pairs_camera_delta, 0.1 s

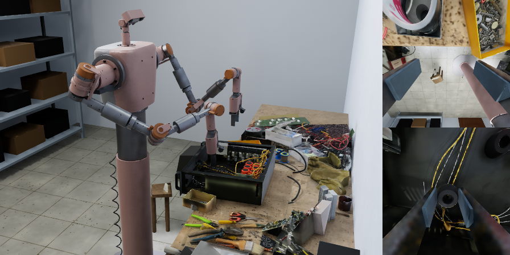R 112 175 1940, 9 94 33, -14 34 -93, 31. L 253 -34 2249, -1 95 32, -35 30 -89, 78. Camera 879, 0 -94 -34

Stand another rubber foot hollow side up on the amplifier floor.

R: position x=+2 y=+1 z=+0 rotation rx=+0.0 ry=-0.9 rz=-0.3 grip=-12 | L: position x=+0 y=+0 z=+0
